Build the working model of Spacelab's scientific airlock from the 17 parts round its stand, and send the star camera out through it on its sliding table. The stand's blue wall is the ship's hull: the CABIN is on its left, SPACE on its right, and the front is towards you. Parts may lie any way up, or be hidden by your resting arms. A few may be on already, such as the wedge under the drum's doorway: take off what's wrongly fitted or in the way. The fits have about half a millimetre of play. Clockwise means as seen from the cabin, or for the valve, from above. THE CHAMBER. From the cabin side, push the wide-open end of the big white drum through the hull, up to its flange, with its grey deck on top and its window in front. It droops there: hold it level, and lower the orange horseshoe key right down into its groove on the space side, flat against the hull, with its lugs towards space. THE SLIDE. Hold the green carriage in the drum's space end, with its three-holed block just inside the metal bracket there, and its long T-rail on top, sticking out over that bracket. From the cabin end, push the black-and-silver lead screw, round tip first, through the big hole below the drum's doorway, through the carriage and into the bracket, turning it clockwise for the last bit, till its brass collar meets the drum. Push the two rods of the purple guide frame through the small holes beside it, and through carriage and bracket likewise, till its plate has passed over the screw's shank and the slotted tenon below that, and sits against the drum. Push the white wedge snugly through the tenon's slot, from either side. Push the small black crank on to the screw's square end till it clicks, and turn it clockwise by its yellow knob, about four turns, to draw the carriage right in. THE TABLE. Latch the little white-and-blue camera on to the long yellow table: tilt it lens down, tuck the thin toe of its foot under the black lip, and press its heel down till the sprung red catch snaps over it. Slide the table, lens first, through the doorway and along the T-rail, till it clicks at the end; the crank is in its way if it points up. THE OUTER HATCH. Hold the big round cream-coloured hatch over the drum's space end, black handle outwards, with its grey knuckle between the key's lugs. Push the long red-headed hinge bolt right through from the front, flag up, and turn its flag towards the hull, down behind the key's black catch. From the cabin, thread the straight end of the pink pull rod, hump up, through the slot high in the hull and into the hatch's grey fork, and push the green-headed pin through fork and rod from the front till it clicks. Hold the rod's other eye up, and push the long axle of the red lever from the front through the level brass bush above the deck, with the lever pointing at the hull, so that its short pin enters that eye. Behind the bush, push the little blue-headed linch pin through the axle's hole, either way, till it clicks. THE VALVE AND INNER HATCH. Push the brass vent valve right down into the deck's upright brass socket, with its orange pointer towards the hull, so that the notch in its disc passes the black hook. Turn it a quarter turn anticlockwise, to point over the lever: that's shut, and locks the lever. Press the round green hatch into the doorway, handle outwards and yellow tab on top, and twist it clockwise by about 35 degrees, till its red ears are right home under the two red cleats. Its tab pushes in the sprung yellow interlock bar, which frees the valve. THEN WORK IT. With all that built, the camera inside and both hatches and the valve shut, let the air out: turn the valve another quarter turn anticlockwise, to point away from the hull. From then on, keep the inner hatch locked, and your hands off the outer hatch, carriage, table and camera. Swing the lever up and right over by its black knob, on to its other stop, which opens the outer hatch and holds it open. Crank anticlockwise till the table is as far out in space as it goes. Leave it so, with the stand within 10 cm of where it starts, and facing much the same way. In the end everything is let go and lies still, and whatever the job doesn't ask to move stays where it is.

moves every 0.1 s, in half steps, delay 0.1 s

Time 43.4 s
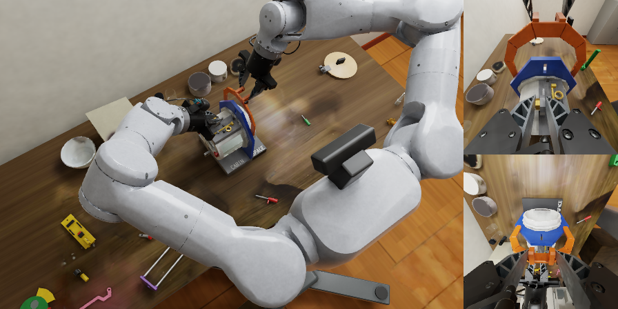C565 R511713393468592477559500419040e606637391 L492732383560568542558500418014e455636298

R503512502
R502512501
R502510501
R502508504
R502508504
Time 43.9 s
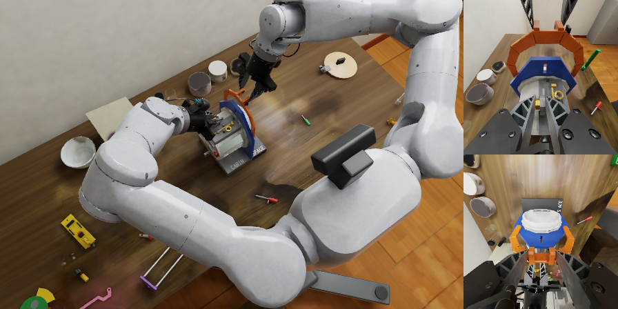C565 R511715393468592477559500419040e606637391 L492732383560568542558500418014e455636298

R502506504
R501504503
R501504503
R502502504
R502502504
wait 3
R501502503499500502490
R501504503
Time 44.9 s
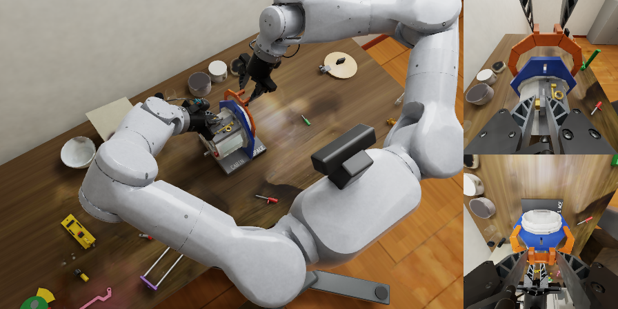C565 R511715393468592476559500419040e606638391 L492732383560568542558500418014e455636298

R502504501
hold
R500504500
R500506500
R500508500
